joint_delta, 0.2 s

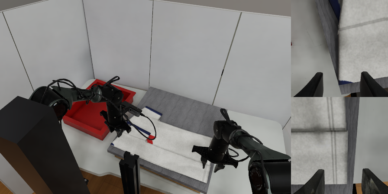R joints 22 87 -50 0 59 28, 224 -213 134, -5 0 -100, -9 -100 0, 36. L joints -20 95 -57 1 59 -4, 257 207 133, -5 2 -100, -31 -95 -1, 37. Camera -248 -110 899, 68 24 -69, 33 -94 0

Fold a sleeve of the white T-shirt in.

R492452443498591492502 L494489449505541529502
